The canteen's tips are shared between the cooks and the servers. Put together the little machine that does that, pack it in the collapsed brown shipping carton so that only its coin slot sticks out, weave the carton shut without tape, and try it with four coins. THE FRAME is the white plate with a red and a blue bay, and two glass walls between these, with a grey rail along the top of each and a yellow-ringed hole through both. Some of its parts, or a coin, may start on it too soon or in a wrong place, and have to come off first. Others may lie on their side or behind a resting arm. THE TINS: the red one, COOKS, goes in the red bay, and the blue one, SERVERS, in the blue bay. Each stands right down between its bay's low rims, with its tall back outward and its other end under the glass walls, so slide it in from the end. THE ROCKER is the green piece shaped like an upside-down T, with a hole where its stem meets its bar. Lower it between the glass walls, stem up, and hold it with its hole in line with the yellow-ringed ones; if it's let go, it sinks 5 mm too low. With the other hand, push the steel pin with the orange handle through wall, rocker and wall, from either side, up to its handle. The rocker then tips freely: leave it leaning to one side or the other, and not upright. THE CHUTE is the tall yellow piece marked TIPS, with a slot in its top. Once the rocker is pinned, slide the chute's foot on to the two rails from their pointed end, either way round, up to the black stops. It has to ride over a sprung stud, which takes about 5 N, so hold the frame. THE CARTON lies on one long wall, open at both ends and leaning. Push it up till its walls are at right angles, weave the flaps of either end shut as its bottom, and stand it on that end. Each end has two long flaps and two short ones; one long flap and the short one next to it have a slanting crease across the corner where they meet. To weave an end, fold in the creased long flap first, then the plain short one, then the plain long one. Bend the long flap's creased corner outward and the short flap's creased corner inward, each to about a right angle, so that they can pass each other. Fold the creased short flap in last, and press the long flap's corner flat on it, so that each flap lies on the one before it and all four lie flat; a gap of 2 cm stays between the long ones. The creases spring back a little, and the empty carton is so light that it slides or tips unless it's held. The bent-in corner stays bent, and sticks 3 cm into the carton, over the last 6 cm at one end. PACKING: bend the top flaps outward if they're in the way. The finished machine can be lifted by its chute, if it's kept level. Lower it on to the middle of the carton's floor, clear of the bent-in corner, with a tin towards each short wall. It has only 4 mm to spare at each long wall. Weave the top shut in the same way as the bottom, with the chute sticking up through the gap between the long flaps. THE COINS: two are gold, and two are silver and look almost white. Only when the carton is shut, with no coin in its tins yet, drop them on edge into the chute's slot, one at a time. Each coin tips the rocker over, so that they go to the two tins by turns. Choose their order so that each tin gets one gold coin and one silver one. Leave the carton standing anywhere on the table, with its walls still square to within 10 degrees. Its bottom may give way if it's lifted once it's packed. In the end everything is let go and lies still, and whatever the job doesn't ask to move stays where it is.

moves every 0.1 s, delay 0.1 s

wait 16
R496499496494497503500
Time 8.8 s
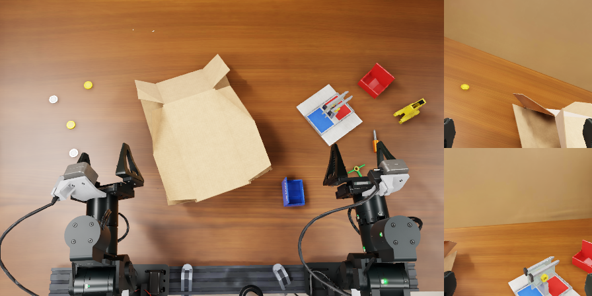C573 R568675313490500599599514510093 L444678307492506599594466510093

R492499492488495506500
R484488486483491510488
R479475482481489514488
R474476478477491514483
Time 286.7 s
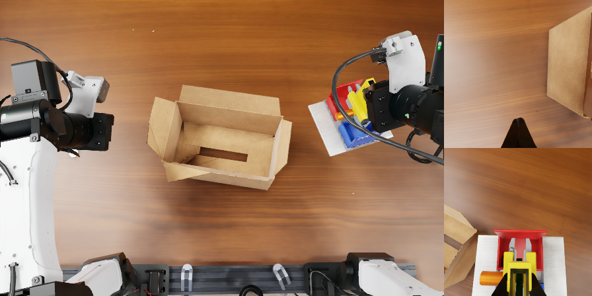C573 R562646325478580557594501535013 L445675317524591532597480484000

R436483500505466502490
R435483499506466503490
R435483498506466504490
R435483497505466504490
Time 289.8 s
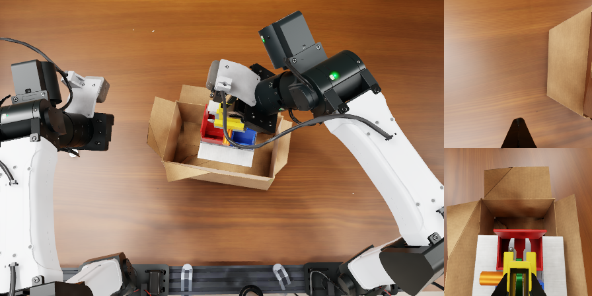C573 R504659321438578511518501598013 L445675317524591532597480484000

R496494500
R497494500
R497495500
R497495500
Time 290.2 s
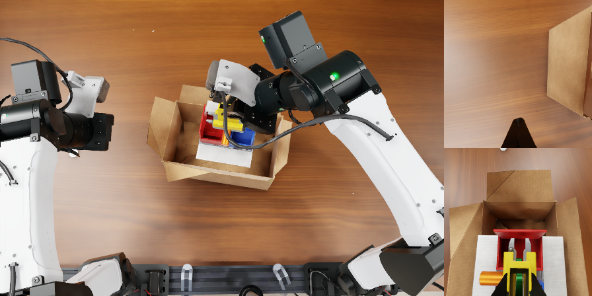C573 R503658320437577510517501599013 L445675317524591532597480484000

R497495500
R497495500
R497495500
R498495500
R498496501
R499496501
R499496501
R499496501
R499496501
R499496501
R499496501
R499496501
R499496501
R499496501
R499503501
R498511501501500500490
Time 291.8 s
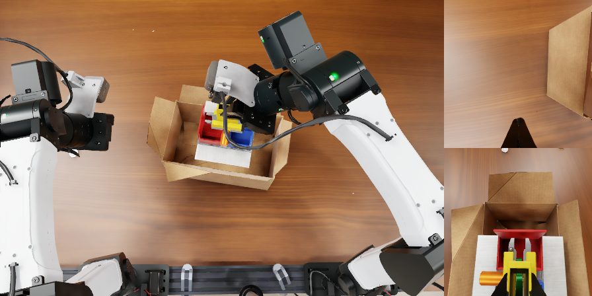C573 R503658320436577510516501599013 L445675317524591532597480484000

R499519499
R501529495496500496490
R502534495495501495490
R501534497496501496490
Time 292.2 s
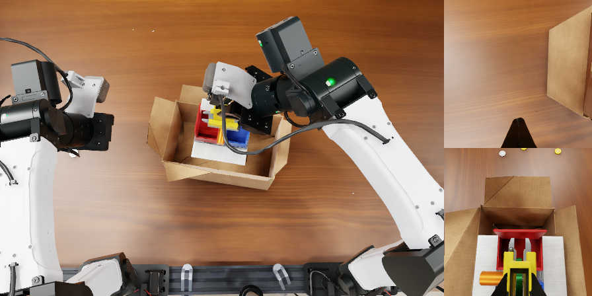C573 R501660321435575512516498599013 L445675317524591532597480484000

R503539498497501496490
R505543497497501496490
R506546496497502496490
R506548496497502496490
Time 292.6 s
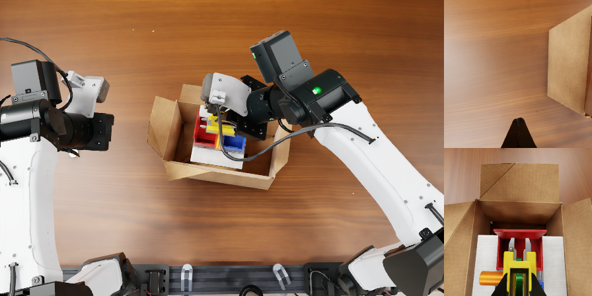C573 R500670321435575511515498599013 L445675317524591532597480484000

R507548496497502496490
R507546496497502496490
R508535496496502496490
R508529496496502496490
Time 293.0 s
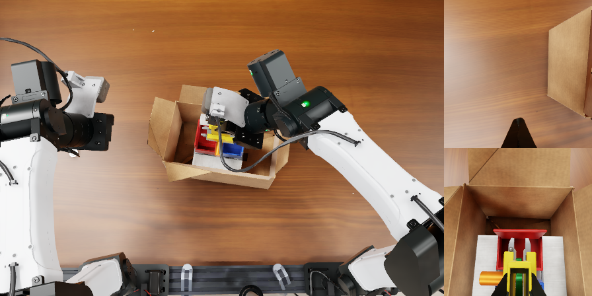C573 R500681321435575511515498599013 L445675317524591532597480484000

R507528497497502496490
R507530497497502496490
R507533496496502496490
R507532496496502496490
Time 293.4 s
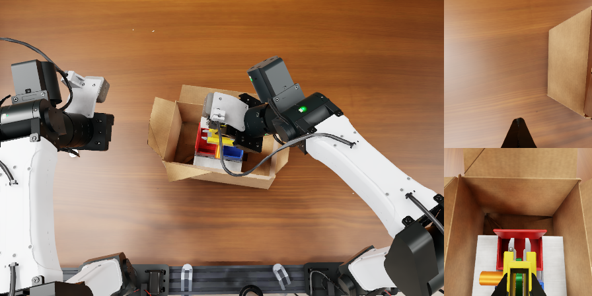C573 R500686321435575511515498599013 L445675317524591532597480484000

R507531497496502495490
R507530496495502495490
R507527497495502495490
R507529497495502495490
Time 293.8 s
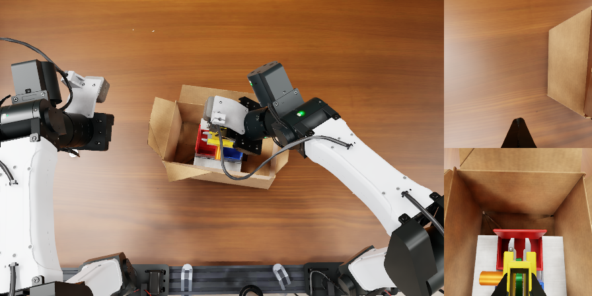C573 R500688321434574512515497599013 L445675317524591532597480484000

R507531496495502495490
R508533496495502495490
R508533496494502494490
R507530496494502494490
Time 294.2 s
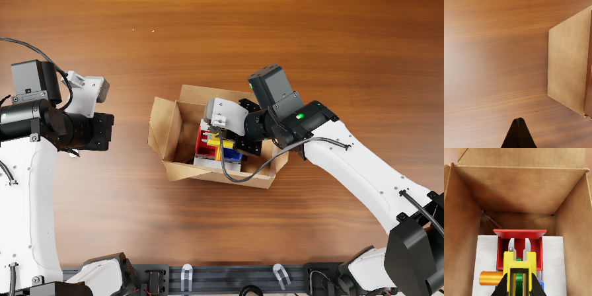C573 R500690321434574513515496599013 L445675317524591532597480484000

R507527497494502494490
R507527497495502495490
R507526497495502495490
R507527496494502494490
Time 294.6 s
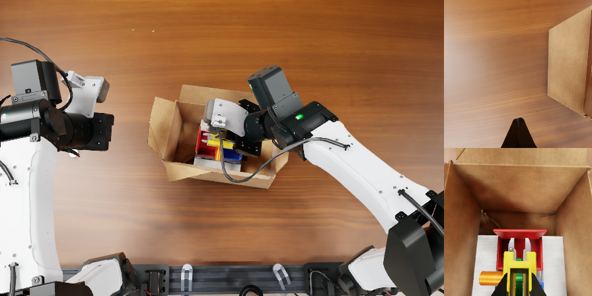C573 R500691321434574513515496599013 L445675317524591532597480484000

R508526496494502494490
R508526496494502494490
R507526496494502494490
R508526496494502494490
R508526496494502494490
R507526496494502494490
R508526496494502494490
R508526496494502494490
R500500500500500500490
hold
hold
hold
hold
R500500500
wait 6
R500503501
R500507500
R500510500
R501514500
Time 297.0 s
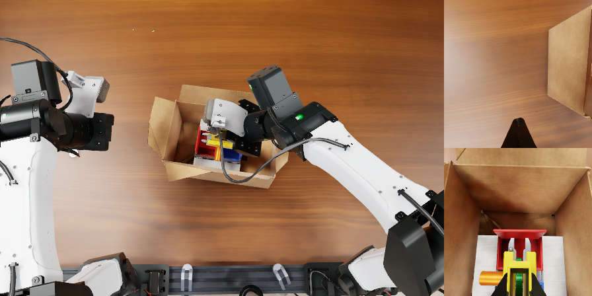C573 R500690321433573513515496599013 L445675317524591532597480484000

R502518498
R504523496
R505525494497500498490
R505526494496500497490
